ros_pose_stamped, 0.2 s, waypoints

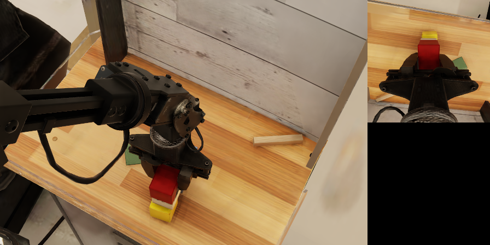R 239 -53 78, 0 0 -100, -13 99 0, 30. Camera 17 -193 645, 44 24 -86, 48 -88 0
pose: {position: {x: 0.2392, y: -0.0528, z: 0.0783}, orientation: {x: 0.066, y: -0.998, z: -0.001, w: 0.001}}
gripper: {position: 0.0298}

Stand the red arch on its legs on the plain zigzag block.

pose: {position: {x: 0.2431, y: -0.0530, z: 0.0725}, orientation: {x: 0.052, y: -0.999, z: 0.000, w: -0.003}}
gripper: {position: 0.0189}
